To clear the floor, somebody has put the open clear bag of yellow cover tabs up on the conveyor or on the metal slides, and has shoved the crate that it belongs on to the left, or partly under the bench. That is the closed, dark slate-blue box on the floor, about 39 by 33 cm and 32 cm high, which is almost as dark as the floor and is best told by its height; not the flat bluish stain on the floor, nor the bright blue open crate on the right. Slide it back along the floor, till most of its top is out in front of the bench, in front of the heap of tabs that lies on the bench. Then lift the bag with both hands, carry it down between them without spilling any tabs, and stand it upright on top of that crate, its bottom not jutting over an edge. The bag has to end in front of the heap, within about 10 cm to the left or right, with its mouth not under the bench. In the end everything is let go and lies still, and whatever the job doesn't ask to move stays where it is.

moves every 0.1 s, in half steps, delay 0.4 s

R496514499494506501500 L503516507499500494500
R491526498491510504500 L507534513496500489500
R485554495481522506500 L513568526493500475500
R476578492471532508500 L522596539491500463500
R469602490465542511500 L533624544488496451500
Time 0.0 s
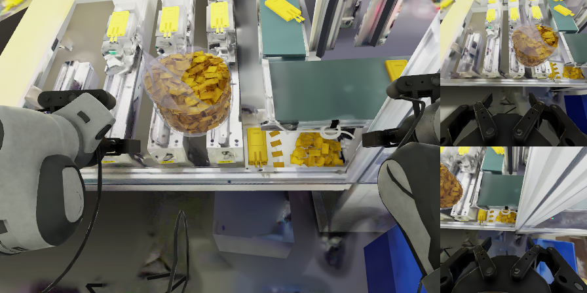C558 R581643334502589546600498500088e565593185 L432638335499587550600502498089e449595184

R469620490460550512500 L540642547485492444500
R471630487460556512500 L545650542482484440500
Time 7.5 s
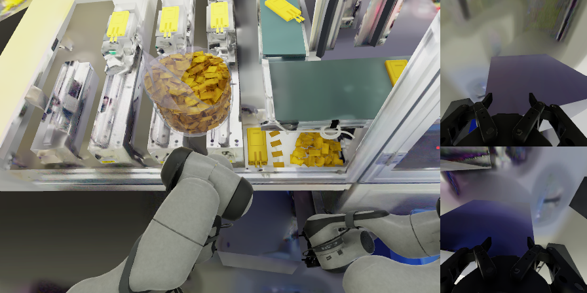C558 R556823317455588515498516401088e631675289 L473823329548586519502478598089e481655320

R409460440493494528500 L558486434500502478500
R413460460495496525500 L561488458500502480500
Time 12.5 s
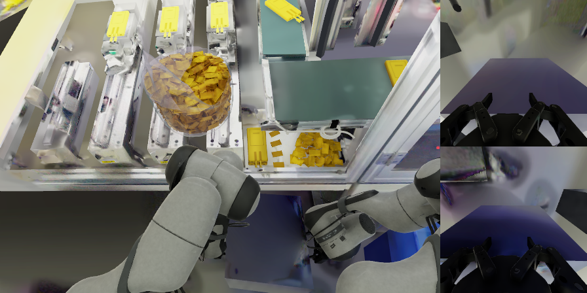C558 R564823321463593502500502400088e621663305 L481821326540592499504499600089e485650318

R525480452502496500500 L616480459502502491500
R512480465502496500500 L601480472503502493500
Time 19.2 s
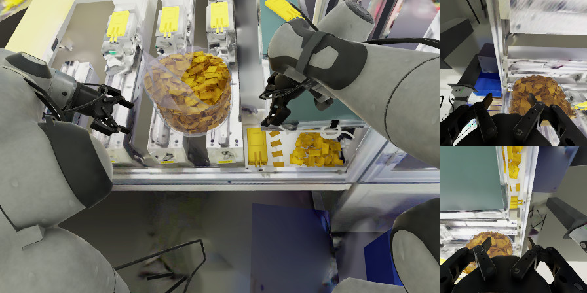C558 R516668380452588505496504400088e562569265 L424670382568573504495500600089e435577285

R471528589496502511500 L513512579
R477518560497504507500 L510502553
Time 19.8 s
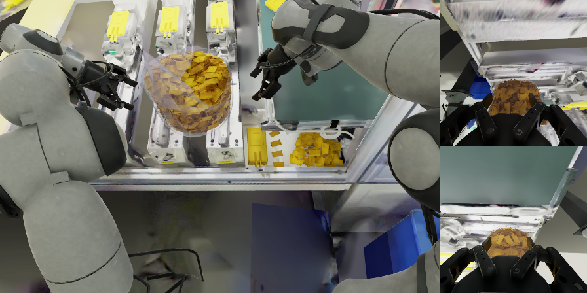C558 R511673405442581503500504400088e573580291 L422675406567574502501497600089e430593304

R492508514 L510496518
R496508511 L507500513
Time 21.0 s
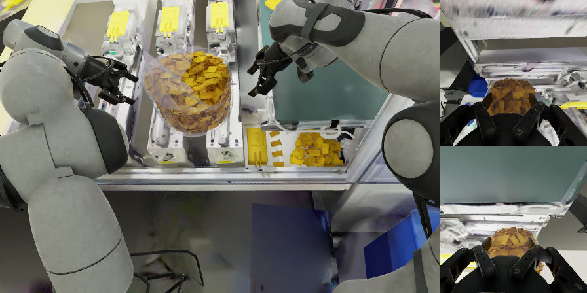C558 R509674410441581503498503400088e573583296 L422674410569572502499498600089e429597307

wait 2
R490524502500498498500 L513524493
R481552506500494498500 L522548488500496498500
R461590508500494498500 L540588486499494496500
R443624513498494500500 L552618486502494498500
R437624512 L559616490
R437610510 L558602495
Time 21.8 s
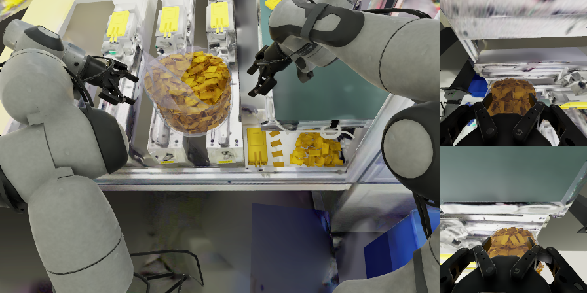C558 R508674410442581503499503400088e573584296 L423675410569572502499498600089e429597307

R449574510 L547572499
R458544512 L535548503505500503500
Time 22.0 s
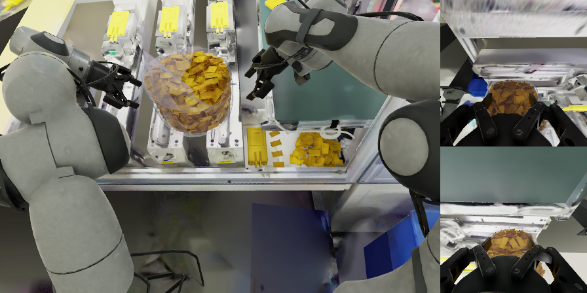C558 R506679409443582502500503400088e572585298 L425680409570571502498500600089e430597307

R468520512 L525530503505500505500
R474510513 L517522503507500505500
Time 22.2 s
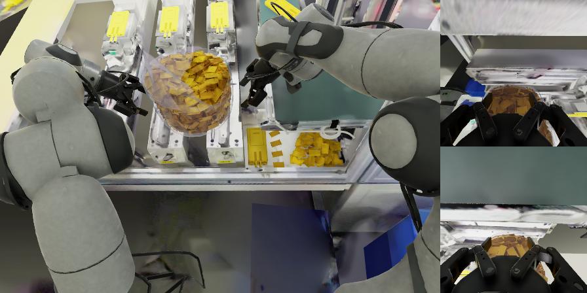C558 R501689409443582501501502400088e571589302 L430689408571570502497501600089e432597308

R474504511 L521516502507500503500
R469502508 L527510501
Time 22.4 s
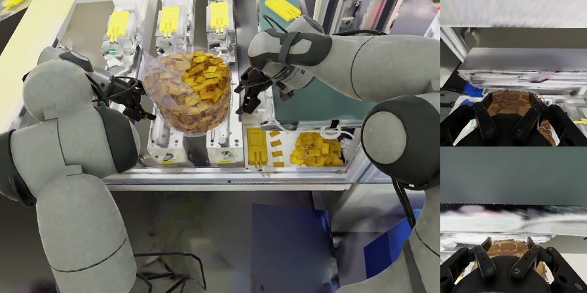C558 R497695409443582500502501400088e570592305 L435694408571570502497501600089e433597309

R473504507 L520508500
R474504505 L518504497
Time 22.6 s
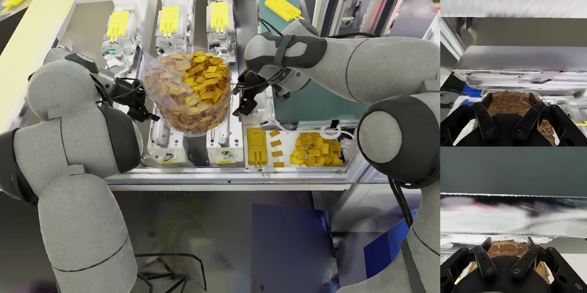C558 R495696409442582500502502400088e570593306 L437695408571570502497501600089e434597309

R474504505 L518504497
R476504503 L518504497
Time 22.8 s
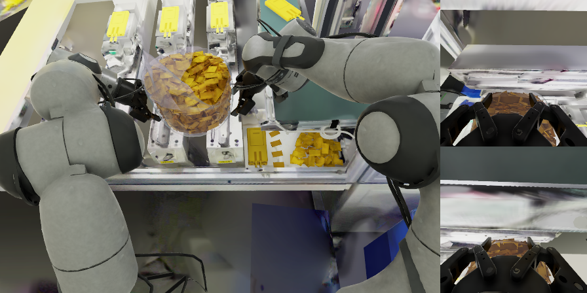C558 R494696409443582500502502400088e569593306 L438696409571570502497501600089e435597309

R476504503 L518504497
R476504503 L518504497
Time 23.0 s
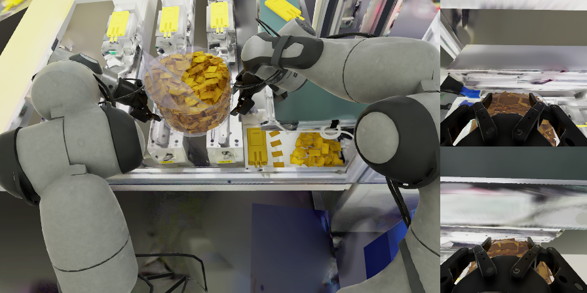C558 R493696409443582501502502400088e569593306 L438696409571570502496500600089e435597309

R476504503 L518504497
R476504503 L518504497
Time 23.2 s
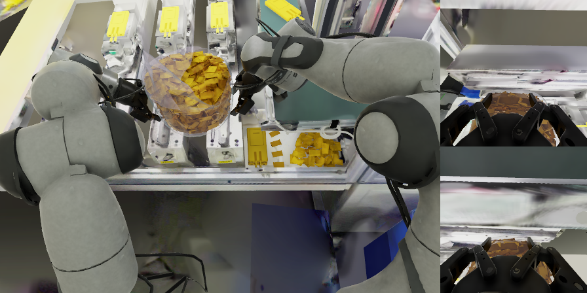C558 R493696409443582501502502400088e569593306 L438696409571571502496500600089e435597309

R476504503 L518502497
R476504503 L518502497
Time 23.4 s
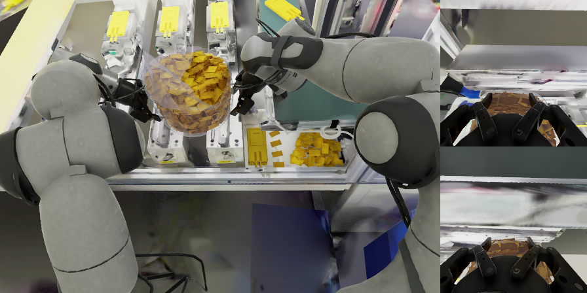C558 R493696410443582501502502400088e569593306 L438696409571571503496500600089e435597309

R478504500 L518502497
R478504500 L518502497
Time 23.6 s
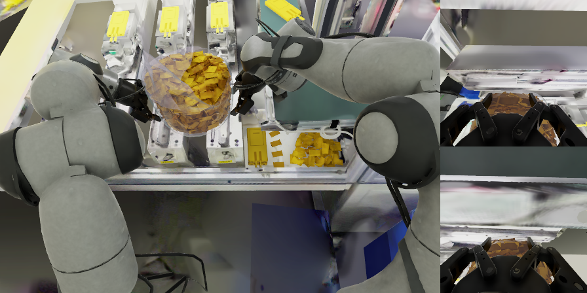C558 R493696410443582501501502400088e569593306 L438696409570571503496499600089e435597309

R479504498 L518502497
R479504498 L518502497
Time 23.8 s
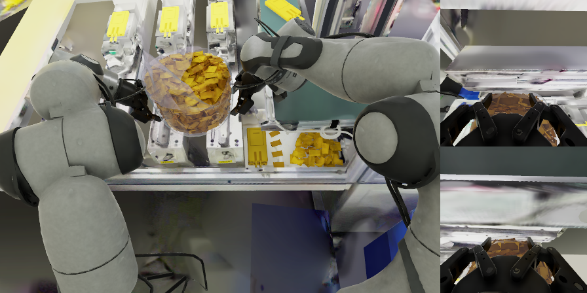C558 R493696410443582501501502400088e568593306 L438696409570571504496498600089e436596308

R479504498 L518500497
R479504498 L518500497
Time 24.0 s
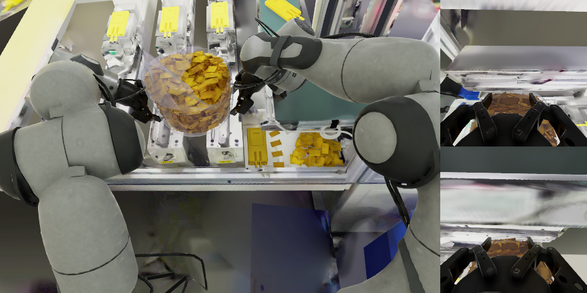C558 R493696410443582501501502400088e568593307 L438697409570571505495498600089e436596308

R479504498 L518500497
R479504498 L518500497
R479504498 L518500497
R479504498 L518500497
R479504498 L518500497
R473502497499496506500 L526500497499504494500
R467502496499496506500 L534500497499504494500
R457488498500496508500 L543484500498504490500
R449476500500496510500 L551470502500506488500
R444460503500496512500 L558454503501506485500
R438446506503498514500 L562438504503506483500
R434432509503498516500 L564424506504506481500
R431418513505498515500 L567408507504506481500
R431408510503498516500 L568400505504506481500
R430400506503498516500 L569394501502506481500
R419384493501498518500 L575380487500506480500
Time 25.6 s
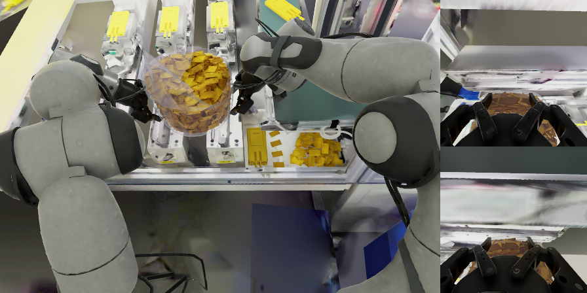C558 R493696410443582501501502400088e568593307 L438696409570571505495498600089e436596308

R409368481500496518500 L581370476498506478500
R394354458500494518500 L573360447498502478500
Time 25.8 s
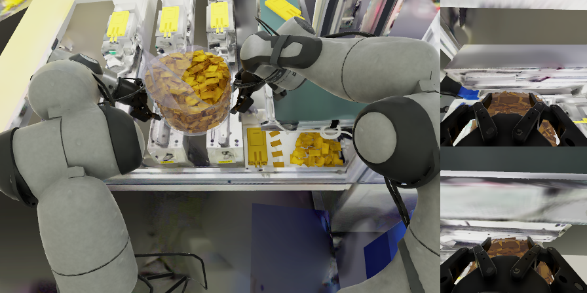C558 R493695411443582502502503400088e568593307 L438695410570571506495496600089e436595307

R379342436498490519500 L564352420496500478500
R362338411496486519500 L548352391496496478500
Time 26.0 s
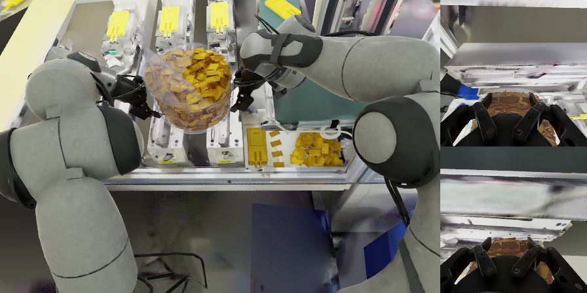C558 R493694412443582502502504400088e568593306 L438692411570571507495495600089e436594306

R354340388495484517500 L539354368496494480500
R348354371495482517500 L534366351496492480500
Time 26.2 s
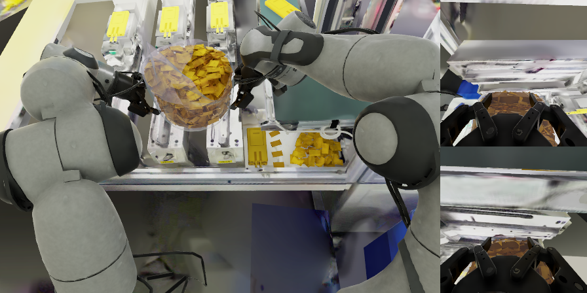C558 R493691412443582503503505400088e568592306 L438687411571570508494494600089e436592305

R348366359493482518500 L532378343496492480500
R348382350493482518500 L532394339499492482500
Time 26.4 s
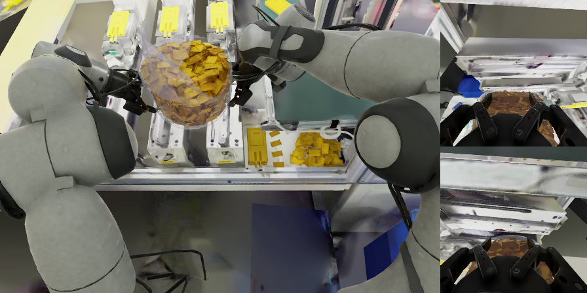C558 R491685411443582502506506400088e567590303 L436682407571570511492493599089e436588300

R350394348493482518500 L534406339499492484500
R351408344495482517500 L534418341501492484500
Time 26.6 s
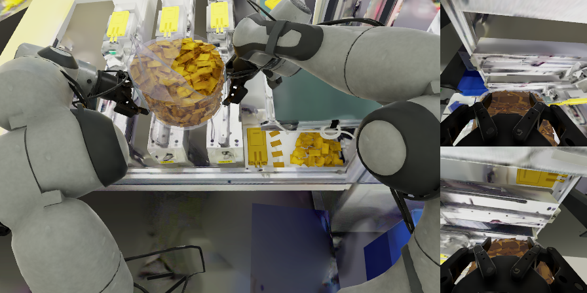C558 R486679406443582499510506401088e566587300 L432675400571569514487493599089e435582293

R353416341495482517500 L534424341501492484500
R356430337495482517500 L536436340503492483500
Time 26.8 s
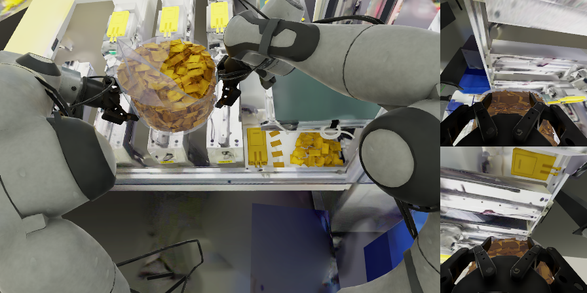C558 R480674399443582496515506401088e565583296 L426670390571569517482494598089e435577284

R357440332495482517500 L536446342505492483500
R364458327495482515500 L539462344505494485500
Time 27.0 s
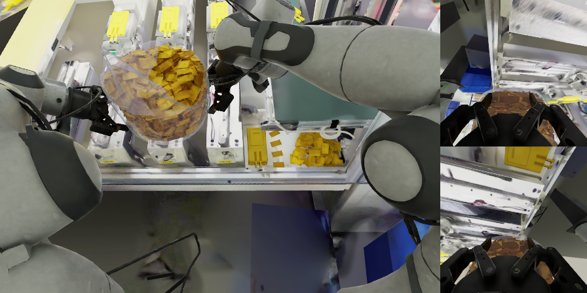C558 R475671390444582493520505402088e563580292 L421668379570569520477495597089e434572274

R368474324495484515500 L541474345507494484500
R378496324497486515500 L548494352507498484500
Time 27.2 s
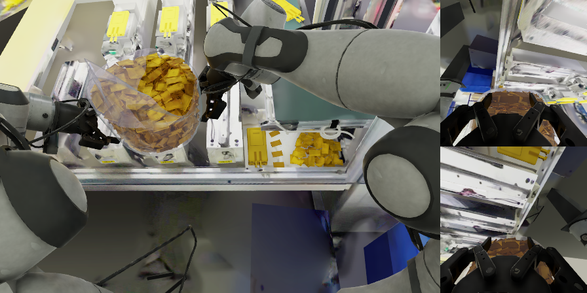C558 R469669382444582489525504403088e562578288 L417667368569569523472495596089e434569265

R388514322497488515500 L554508357509500484500
R407532329497492515500 L569526372509504484500
